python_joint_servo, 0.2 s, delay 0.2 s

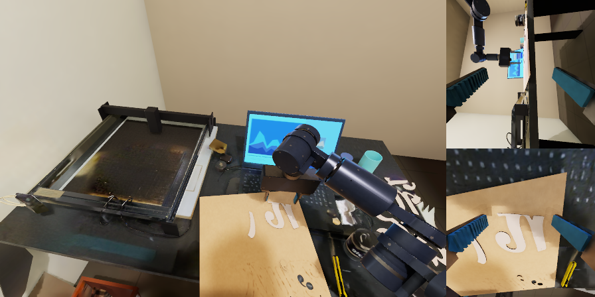R joints 157 -101 34 53 42 -99 -124, 585 -192 73, 12 -1 -99, -9 -100 0, 92. L joints -34 -110 104 -78 58 -65 88, 218 89 12, 72 -68 10, 12 -2 -99, 92. Torso joints 529. Base. Camera 152 3 687, 75 1 -66, 1 -100 1
right.servo_j([2.735, -1.765, 0.589, 0.918, 0.728, -1.725, -2.165])
right.gripper.move(0.092)
left.servo_j([-0.594, -1.915, 1.814, -1.364, 1.004, -1.127, 1.535])
left.gripper.move(0.092)
torso.move(0.529)
base.move(0.000, 0.000, 0.000)

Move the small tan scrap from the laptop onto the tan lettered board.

right.servo_j([2.730, -1.778, 0.623, 0.914, 0.697, -1.738, -2.177])
right.gripper.move(0.091)
